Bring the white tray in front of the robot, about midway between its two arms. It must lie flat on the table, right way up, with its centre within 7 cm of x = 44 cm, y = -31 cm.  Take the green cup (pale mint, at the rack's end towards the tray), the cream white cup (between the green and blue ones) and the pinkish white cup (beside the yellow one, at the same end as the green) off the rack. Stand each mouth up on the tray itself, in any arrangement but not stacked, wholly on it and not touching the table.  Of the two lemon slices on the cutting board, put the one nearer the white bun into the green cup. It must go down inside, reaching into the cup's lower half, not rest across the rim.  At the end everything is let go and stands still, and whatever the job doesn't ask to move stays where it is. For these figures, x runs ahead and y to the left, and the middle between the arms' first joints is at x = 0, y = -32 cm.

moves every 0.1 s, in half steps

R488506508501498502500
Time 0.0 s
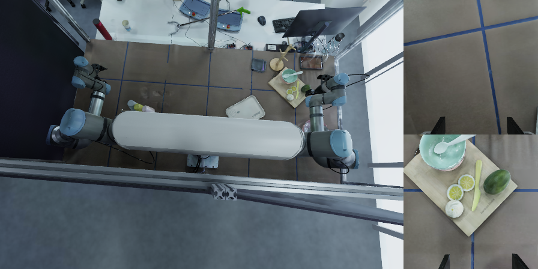C580 R718843388498600504600502496087 L303851403494599487597503476088

R457526528500490506500
R406556551501480515500
R341588574500468525500
R278620580497456535500
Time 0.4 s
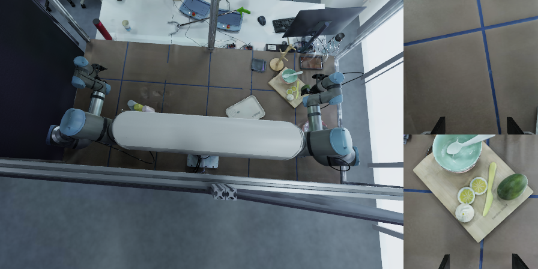C580 R708849393492600504600508503087 L303851403494599487597503476088

R310602561496462531500
R270618545491456537500
R238628518487450542500
R284604506489460536500
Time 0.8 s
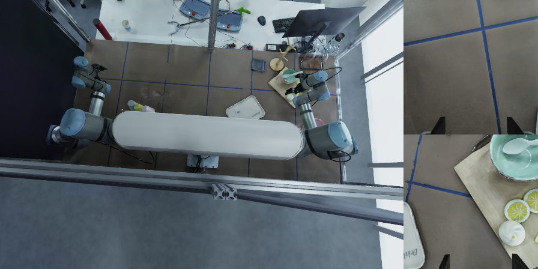C580 R681863400477597499595523521087 L303851403494599487597503476088

R258612479485454541500
R251610452479454543500
R302586454482462534500
R303582437480462534500
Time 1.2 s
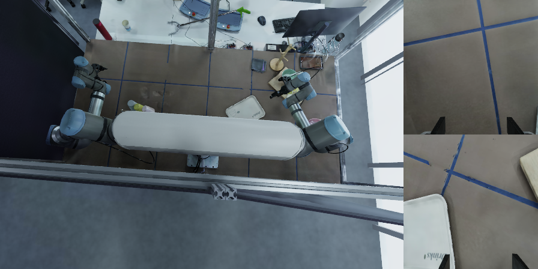C580 R654876397463592486585540535087 L303851403494599487597503476088

R325570429481466530500
R357556435483472525500
R400540450488480519500
R438524468493488511500
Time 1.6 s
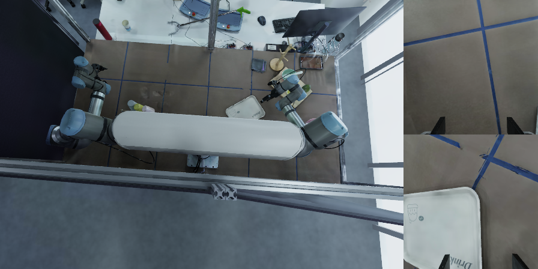C580 R636883389455586475575551541087 L303851403494599487597503476088

R467512484496494506500
R485506493
R492502496
R495502498
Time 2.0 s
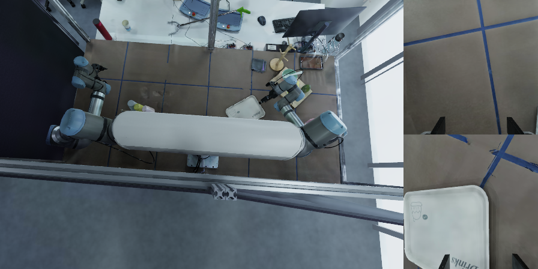C580 R633884388454585473574553542087 L303851403494599487597503476088

hold
hold
hold
hold
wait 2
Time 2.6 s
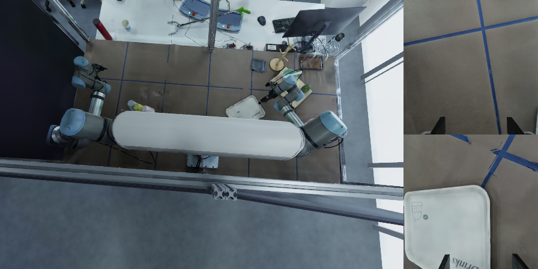C580 R633884387454585473574553542087 L303851403494599487597503476088

R503508503500500500460 L500500500500500500489
R503514503500500500460 L500500500500500500489
R502522506500500500460 L500500500500500500489
R502524506
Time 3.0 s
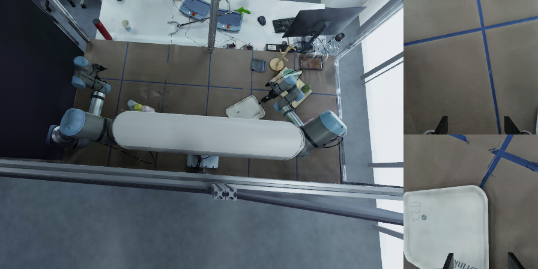C580 R633885388454585473574553542070 L303851403494599487597503476079

R501526504500500500460
R501524504500500500460
R501522504500498500472
R501520504500498500472
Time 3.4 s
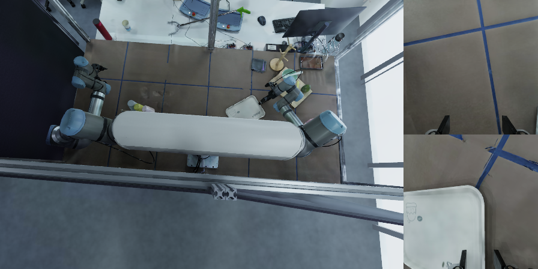C580 R633888388454585473574553542036 L303851403494599487597503476077

R498518501500500500477
R496516499500500500490
R495514498
R494512496
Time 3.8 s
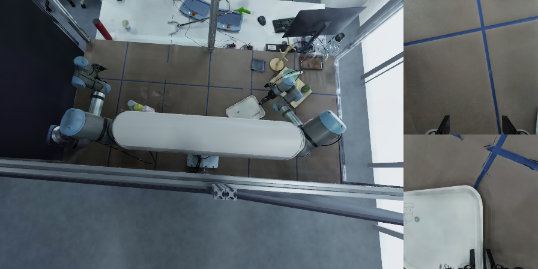C580 R633890388454585473573553542020 L303851403494599487597503476077

R494510496
R494508496
R495508498
R495508498
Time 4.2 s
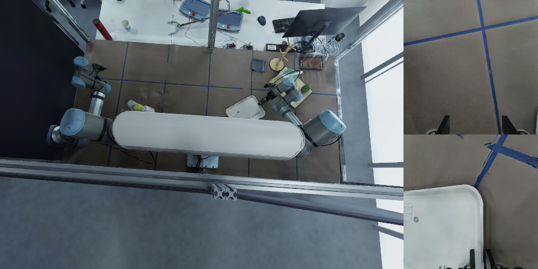C580 R632891388454585473573553542020 L303851403494599487597503476077

R495506498
R495506498
R495506498
R495506498
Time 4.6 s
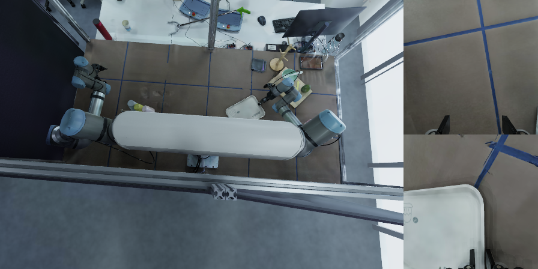C580 R632892388454585473573553542020 L303851403494599487597503476077

R495508498
R495508498
R495508498
R495506498
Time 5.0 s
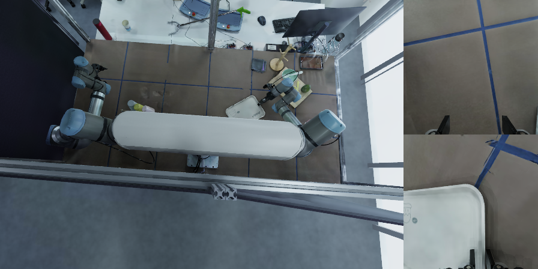C580 R631893387454585473573553542020 L303851403494599487597503476077

R497504497
R497502499
hold
hold
hold
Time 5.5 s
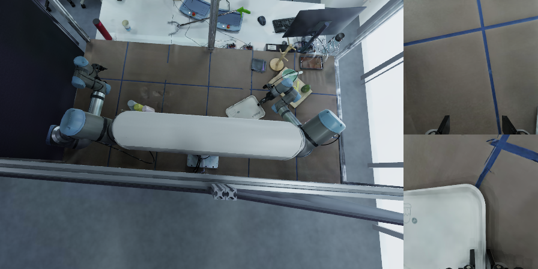C580 R631893387454585473573553542020 L303851403494599487597503476077

R500500500500500500480
R500500500500500500480
R500500500500500500480
hold
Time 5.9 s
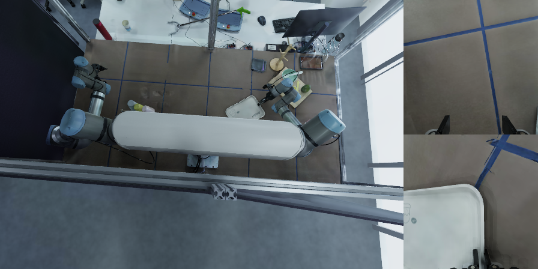C580 R631893387454585473574553542011 L303851403494599487597503476077

R500500500500500500489
R500500500500500500495
R500460500500500500495
R500420500500500500495
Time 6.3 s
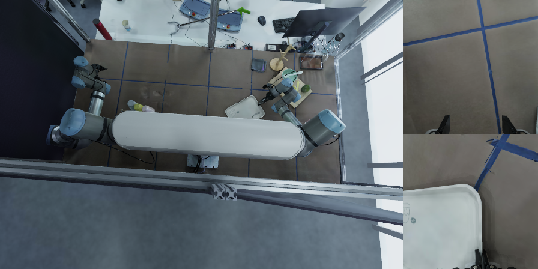C580 R631892387454585473574553542005 L303851403494599487597503476077

R500422500
R502436499
R502460499
R502478499
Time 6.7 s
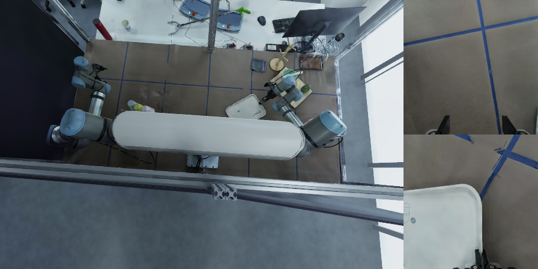C580 R631885387454585473574553542005 L303851403494599487597503476077

R500488500
R500494500
hold
hold
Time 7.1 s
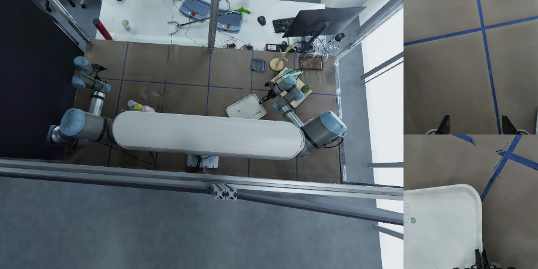C580 R631883387454585473574553542005 L303851403494599487597503476077

hold
hold
hold
hold
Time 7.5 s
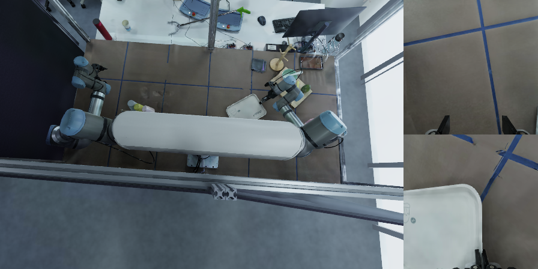C580 R631883387454585473573553542005 L303851403494599487597503476077

hold
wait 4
R484502510
R440512535500496500495
R374526571500494500495
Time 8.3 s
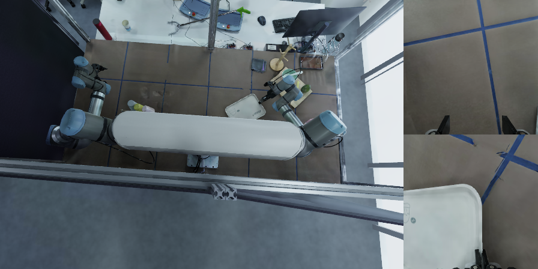C580 R630884388454585473573553542005 L303851403494599487597503476077

R294536602501490497495
R315530589501492497495
R255530599502490499495
R311520571500494500495
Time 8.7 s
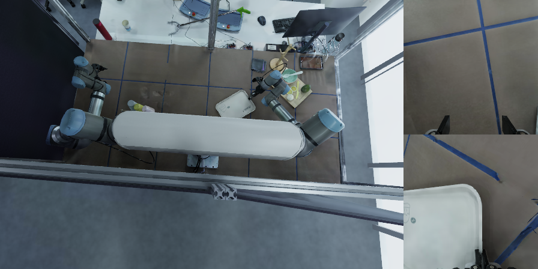C580 R609888399456585472572552545005 L303851403494599487597503476077

R253516576500492500495
R307510554
R253504555500494500495
R222496547501494502495
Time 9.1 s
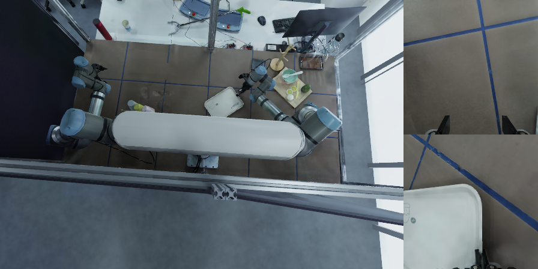C580 R579890408457585470571552548005 L303851403494599487597503476077

R271494534
R272488525501494502495
R319486516
R372488508
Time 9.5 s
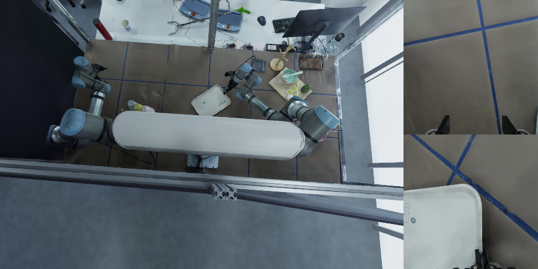C580 R551889411457585469569553549005 L303851403494599487597503476077

R419492505
R456496502
R479498501
R490498501
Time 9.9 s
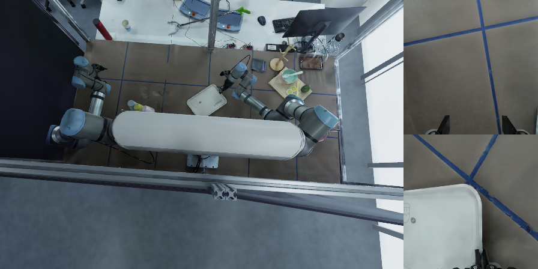C580 R544888412457585469569553550005 L303851403494599487597503476077

R496498499
hold
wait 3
R500512500
R500524500
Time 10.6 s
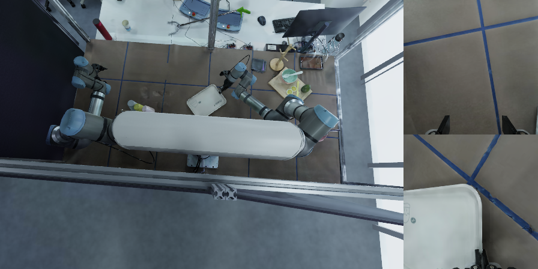C580 R543888412457585469569553550005 L303851403494599487597503476077

R503536501
R503532501
R501526502
R500518500
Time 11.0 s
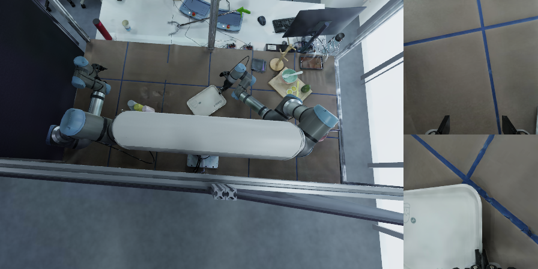C580 R544892412457585469569553550005 L303851403494599487597503476077

R500512500498500501515
R500508500498500501515
R500504500500500500515
R500502500500500500515
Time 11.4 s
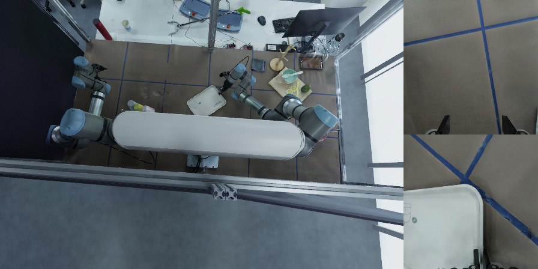C580 R543893412457585469569553549015 L303851403494599487597503476077

R508488506500500500511
R516476509
R520436514500500500520
R527398518500500500520
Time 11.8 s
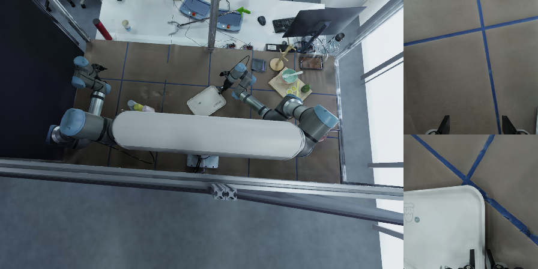C580 R544890412457585469569553550020 L303851403494599487597503476077

R528400514502500495540
R527412510508498491540
R534432505516496480540
R541448503523494469540
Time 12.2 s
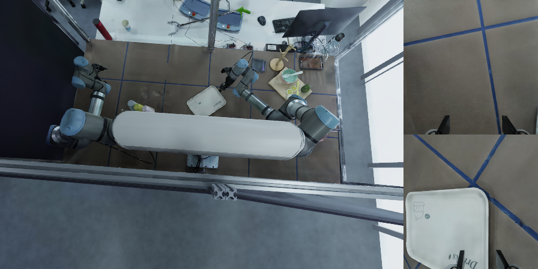C580 R546880414459586470570551551049 L303851403494599487597503476077

R549456502531494462539
R555460500534492457527
R556464496535492454523
R558464495536490452513
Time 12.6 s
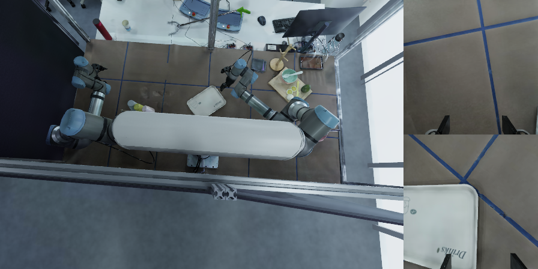C580 R552874414477596483575529559086 L303851403494599487597503476077

R558464497536490452500
R558462497536490452500
R546470497527492463500
R531480498519494475500
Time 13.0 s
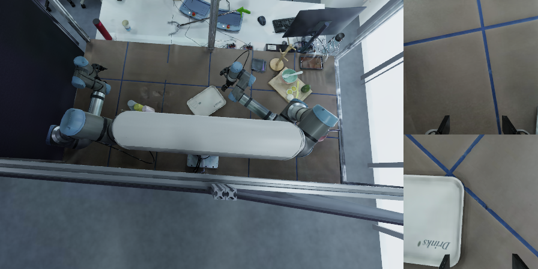C580 R558870414494600495576508564087 L303851403494599487597503476077

R520488497512496485500
R512494498506498494500
R508498499
R506500500
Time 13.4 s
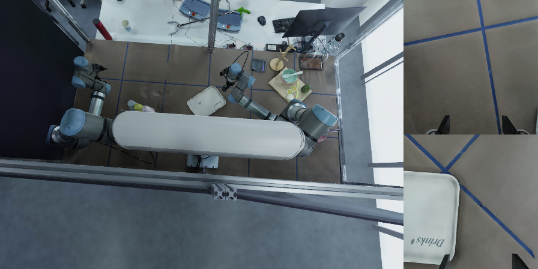C580 R560869414500600500576500565087 L303851403494599487597503476077

hold
hold
hold
hold
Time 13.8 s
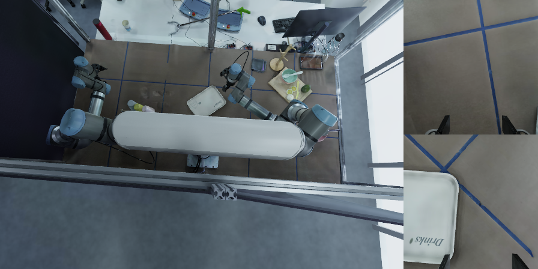C580 R560869414500600500576500566087 L303851403494599487597503476077

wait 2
L508502497501504502500
L526506491499520504500
L557512481499542511500
L594518466497568516500
L636518451499592522500
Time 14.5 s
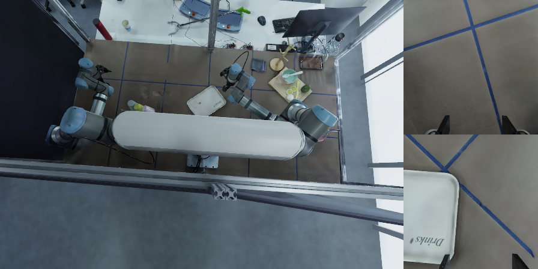C580 R560869414500600500576500566087 L309852401488599488592507462077

L675510436500616523500
L710496422502634525500
L741476409503648522500
L694474425503616516500
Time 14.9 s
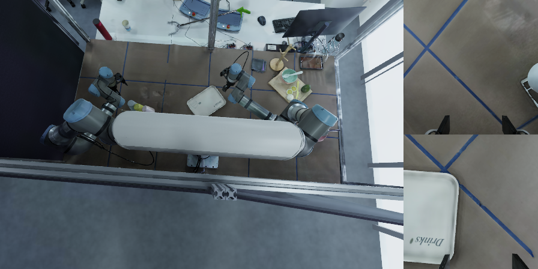C580 R560869414500600500576500565087 L332853393474597499559515421077

L712454415506620511500
L726434406508622506500
L681442423507596502500
L700422412508602499500
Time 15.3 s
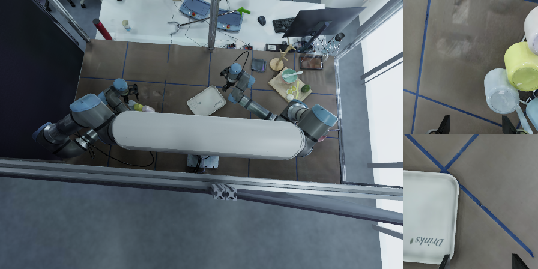C580 R560869414500600500576500565087 L357847383474596514515518403077

L707404406509602495500
L715386399510602492500
L669404419508580493500
L656402423509572490500
